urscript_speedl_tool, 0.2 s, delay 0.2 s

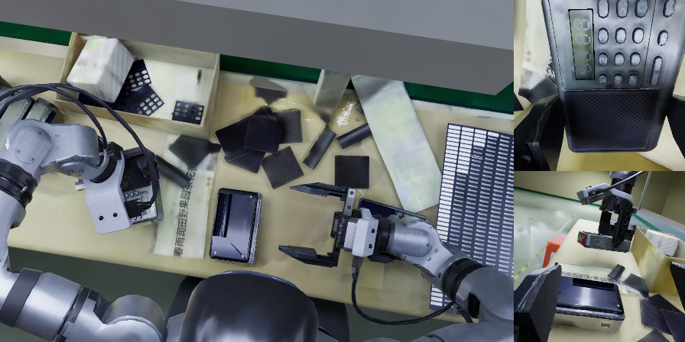R 48 819 82, -98 -8 16, 17 -21 96, 79. L -185 872 145, 22 97 -6, -96 21 -19, 70. Camera 935, 0 98 18, 100 0 0

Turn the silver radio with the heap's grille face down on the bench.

speedl(in_tool([-0.004, 0.004, 0.012, 0.10, 0.06, 0.01]), a=5) # right
rq_move(0) # right
speedl(in_tool([0.017, -0.046, 0.018, 0.28, 0.15, -0.26]), a=5) # left
rq_move(71) # left
